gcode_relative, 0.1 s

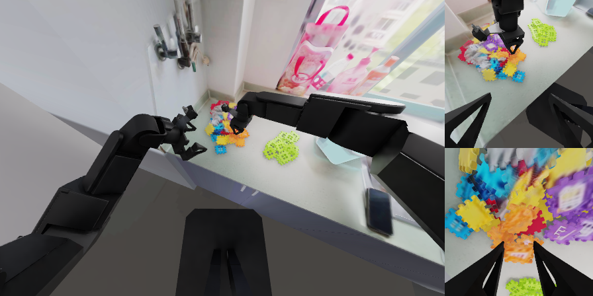R 609 -57 46, 5 8 -100, 84 -54 -1, 49. L 470 108 163, 34 -63 -70, -89 -47 -1, 99. Base. Camera 218 23 531, 51 0 -86, 1 -100 1

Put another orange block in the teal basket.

T1 G91 G1 X0.4 Y-1.9 Z12.1 A0.4 B-0.2 C0.0 S42.7
